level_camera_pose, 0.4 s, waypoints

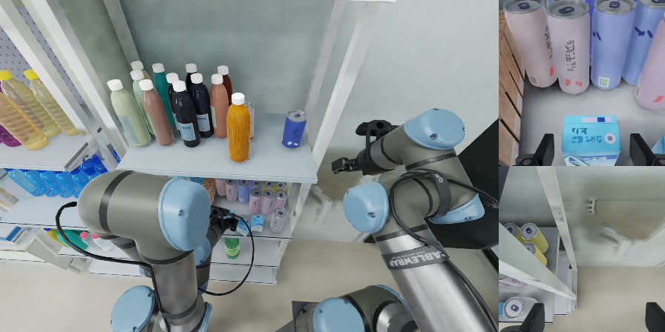R 330 479 425, 1 88 47, 100 0 -3, 88. L -83 807 448, 21 62 76, 96 0 -27, 70. Camera 892, 2 73 68, 100 -2 0
R583620356501588547600500497088 L479702362521562576596500473070

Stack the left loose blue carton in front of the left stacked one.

L479704363521560577596500473030
